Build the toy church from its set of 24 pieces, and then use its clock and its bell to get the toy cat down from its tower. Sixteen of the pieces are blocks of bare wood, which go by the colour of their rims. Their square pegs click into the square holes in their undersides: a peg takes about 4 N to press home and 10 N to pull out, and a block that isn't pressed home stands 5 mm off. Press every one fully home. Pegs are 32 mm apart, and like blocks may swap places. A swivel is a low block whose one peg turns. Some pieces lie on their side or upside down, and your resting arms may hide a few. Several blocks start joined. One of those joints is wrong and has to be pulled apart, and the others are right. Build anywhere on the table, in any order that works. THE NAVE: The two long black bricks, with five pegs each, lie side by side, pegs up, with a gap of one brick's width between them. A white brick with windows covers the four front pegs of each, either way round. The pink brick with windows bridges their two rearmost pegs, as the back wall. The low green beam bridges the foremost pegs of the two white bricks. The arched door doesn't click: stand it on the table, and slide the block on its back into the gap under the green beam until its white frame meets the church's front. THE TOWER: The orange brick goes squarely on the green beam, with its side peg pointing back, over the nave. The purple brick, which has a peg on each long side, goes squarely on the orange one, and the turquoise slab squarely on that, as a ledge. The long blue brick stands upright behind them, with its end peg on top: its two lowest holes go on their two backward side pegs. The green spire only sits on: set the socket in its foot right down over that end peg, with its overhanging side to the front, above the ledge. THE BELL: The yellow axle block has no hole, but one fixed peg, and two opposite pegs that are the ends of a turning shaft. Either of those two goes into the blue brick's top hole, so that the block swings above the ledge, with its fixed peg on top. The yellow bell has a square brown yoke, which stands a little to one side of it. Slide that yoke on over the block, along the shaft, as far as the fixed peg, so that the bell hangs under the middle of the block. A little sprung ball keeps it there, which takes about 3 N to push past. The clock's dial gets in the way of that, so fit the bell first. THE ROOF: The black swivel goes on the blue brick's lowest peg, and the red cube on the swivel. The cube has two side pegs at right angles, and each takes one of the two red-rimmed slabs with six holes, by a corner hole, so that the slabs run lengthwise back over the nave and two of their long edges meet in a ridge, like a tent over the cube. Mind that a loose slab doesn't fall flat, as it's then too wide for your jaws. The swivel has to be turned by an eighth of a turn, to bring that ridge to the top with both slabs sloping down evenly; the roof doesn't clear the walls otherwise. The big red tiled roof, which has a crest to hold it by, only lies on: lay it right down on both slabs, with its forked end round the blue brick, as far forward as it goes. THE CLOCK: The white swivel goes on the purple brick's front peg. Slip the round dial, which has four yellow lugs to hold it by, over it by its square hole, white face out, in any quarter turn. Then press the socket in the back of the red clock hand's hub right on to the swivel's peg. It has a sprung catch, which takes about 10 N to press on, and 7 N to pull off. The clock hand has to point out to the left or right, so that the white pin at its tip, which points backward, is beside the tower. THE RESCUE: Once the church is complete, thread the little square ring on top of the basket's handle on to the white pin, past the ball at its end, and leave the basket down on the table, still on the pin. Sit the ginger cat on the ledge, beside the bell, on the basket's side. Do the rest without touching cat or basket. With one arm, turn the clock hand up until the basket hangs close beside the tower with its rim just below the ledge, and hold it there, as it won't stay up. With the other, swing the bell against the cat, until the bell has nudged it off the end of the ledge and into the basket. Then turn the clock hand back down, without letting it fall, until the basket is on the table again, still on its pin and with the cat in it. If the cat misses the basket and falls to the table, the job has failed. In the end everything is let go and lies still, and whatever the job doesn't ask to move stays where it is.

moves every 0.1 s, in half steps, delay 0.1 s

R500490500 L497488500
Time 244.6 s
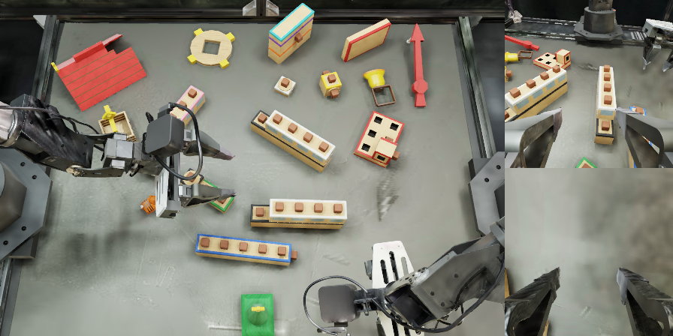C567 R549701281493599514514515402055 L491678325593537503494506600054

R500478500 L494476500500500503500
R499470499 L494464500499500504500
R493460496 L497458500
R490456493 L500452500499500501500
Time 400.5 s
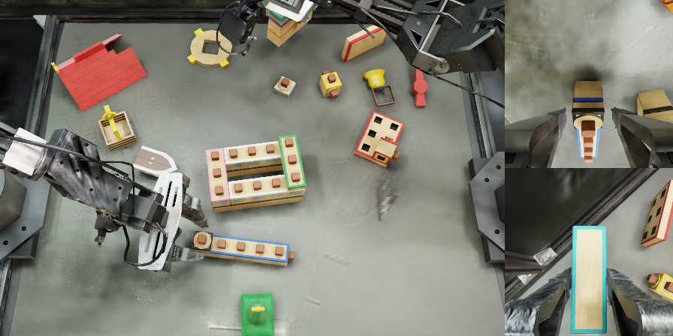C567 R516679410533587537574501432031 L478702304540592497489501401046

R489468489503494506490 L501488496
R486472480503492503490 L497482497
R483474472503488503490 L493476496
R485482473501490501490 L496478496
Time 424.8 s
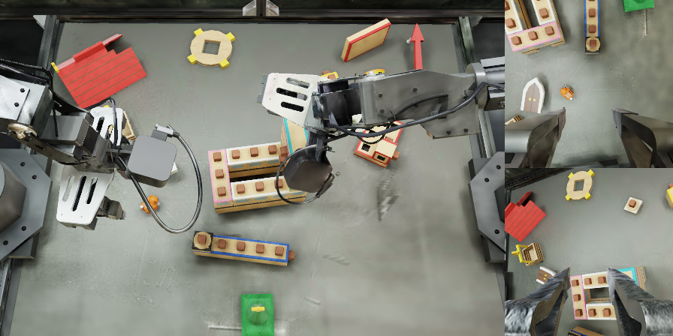C567 R509657347461579546589545500035 L455662310522597494513503599047

R495486530494506523500
R497488528495506524500
R497484528494506525500
R498482533494508528500
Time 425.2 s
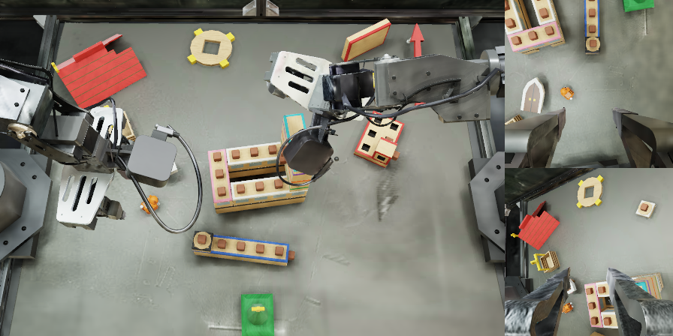C567 R508655352451575546582556496035 L455662310522597494513503599047

R498486524494506523500
R500484525494504523500
R500482525494504525500
R502478531493506530500
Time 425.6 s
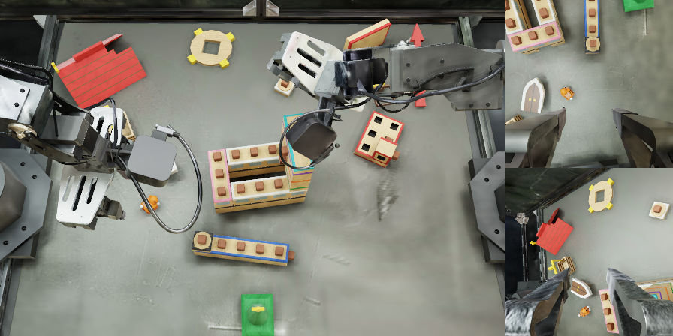C567 R508653357443569545574567491035 L455662310522597494513503599047

R501484521494506520500
R501488513496504516500 L510504499501500504507
R501488510494502514500 L521508496501500507507
R503490509494502514500 L530508496501500510500
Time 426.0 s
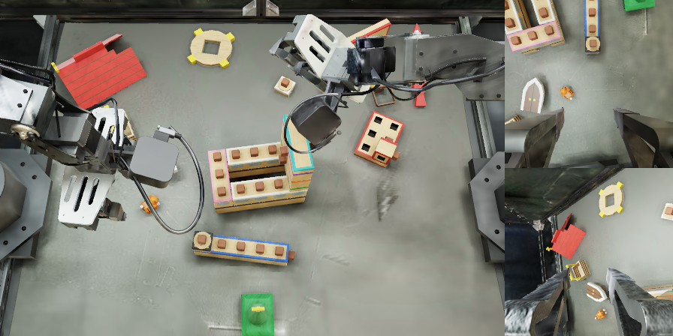C567 R508651360437563545566574488035 L456663310521598495513503599052

R504490516494504514500 L534508495503500511500
R503488511496502516500 L534506495503500511500
R503490511496502516500 L533508493503500511500
R503490509494502514500 L530506493501500510500
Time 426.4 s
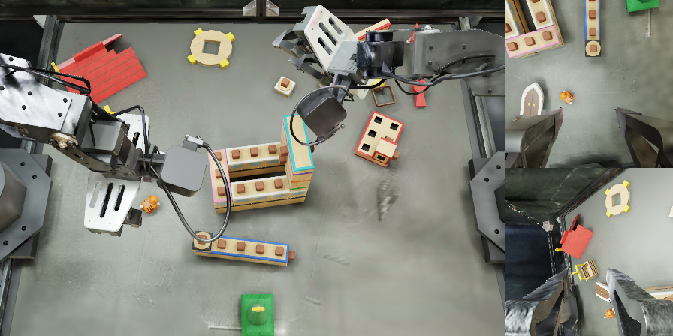C567 R509649362432559544560579486035 L461665309513599496513502599053

R504490510494502514500 L530508493501500510500
R504490510494502514500 L528510495501500510500
R504490510493502515500 L531512495501500510500
R506490509493502515500 L531512495501500510500
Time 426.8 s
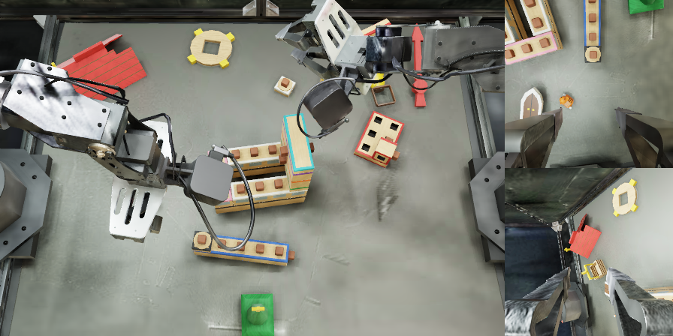C567 R510647364428555543553583484035 L466667308506600497513502599053

R506490509493502515500 L531514495501500510500
R504490507494502514500 L530512496503498509500
R504490507496502513500 L526510495503498509500
R503492509496502510500 L517504495
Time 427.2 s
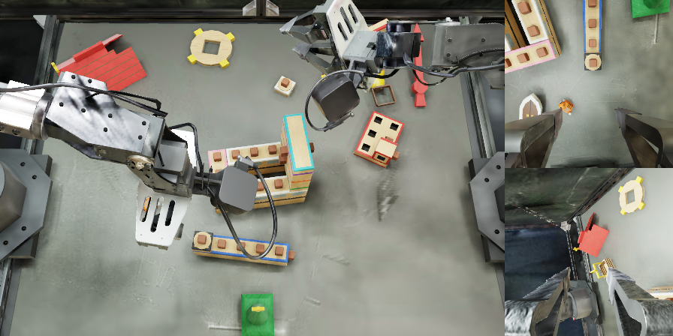C567 R511646365424550542547586481035 L471670307500600498512502599053

R503494506494502508500 L516506496501500504500
R503494503494500508500 L517508497501500504500
R503496503494500508500 L517508495501500504500
R504494504496500510500 L516506496501500504500
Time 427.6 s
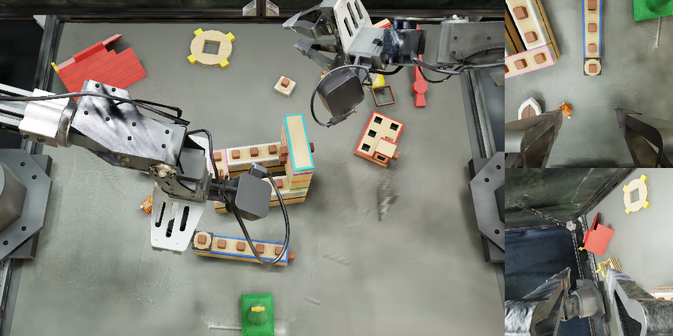C567 R511645366422547541543588480035 L474672306496600499512502599053

R503496503496500510500 L514504495
R503494503494502508500 L513504499500500503500
R501496501496502507500 L513502499500500503500
R503496503496502507500 L511502497
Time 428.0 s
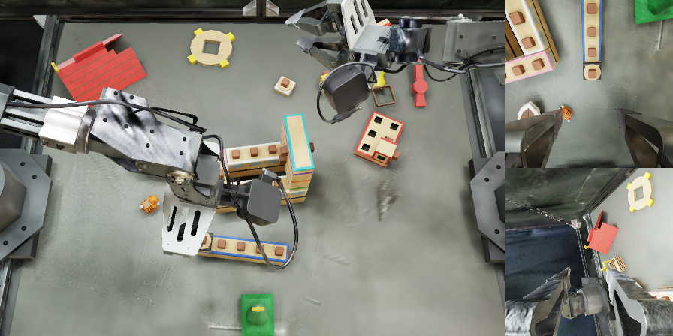C567 R512644366420545541539590479035 L476674306493600500512501599053

R503498503496500507500 L510500499501500501500
R503496503494500506500 L510500499
R501496504496502504500 L510500499501500501500
R501496504494502506500 L510500499
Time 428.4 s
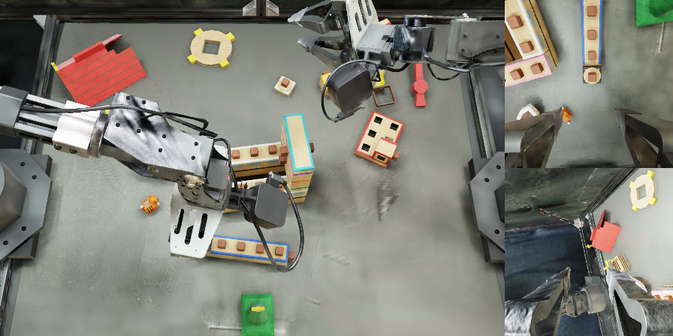C567 R513643367419543540537590479035 L477675305491600500512501599053

R501498501496502507500 L510502499500500503500
R503498503496500507500 L510500499
R501498501497500506500 L510500499500500503500
R501498504494502506500 L510498499
